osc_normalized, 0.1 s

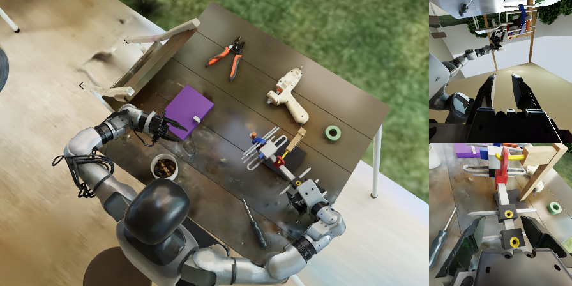R 359 -222 118, 31 70 -64, 94 -33 10, 62. L 259 141 203, 28 -96 1, 95 28 16, 28. Camera 51 -151 1237, 23 19 -96, 61 -79 -1

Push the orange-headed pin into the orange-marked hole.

[-0.016, -0.003, 0.057, 0.000, 0.000, 0.000, -0.52, 0.000, 0.000, 0.000, 0.000, 0.000, 0.000, 0.31]
